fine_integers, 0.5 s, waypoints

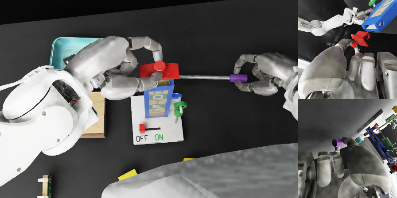R 475 -233 44, 14 58 -80, -97 23 -1, 17, tips -42 -83 194, -42 -108 196, -24 -79 96, -4 -83 91, 16 -88 80. L 422 -2 323, -8 -82 -56, 100 -9 0, 17, tips -41 81 194, -42 107 195, -25 76 99, -5 79 94, 14 82 84. Camera 191 54 871, 31 -5 -95, -17 -99 0
47533,-23287,4439,-16061,20272,5263,1684,-4239,-8302,19446,-4182,-10803,19564,-2394,-7859,9604,-432,-8265,9066,1638,-8814,7963,42207,-249,32287,17199,15695,-9147,1693,-4149,8128,19406,-4207,10715,19469,-2484,7624,9934,-474,7860,9401,1415,8223,8448

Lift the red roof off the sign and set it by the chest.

47362,-23380,1940,-15874,20455,5285,935,-4272,-8239,19476,-4189,-10825,19574,-2395,-7861,9603,-432,-8266,9065,1631,-8823,7955,42227,-237,32284,17197,15706,-9145,1144,-4149,8126,19407,-4206,10712,19467,-2484,7624,9934,-474,7861,9401,1415,8223,8448
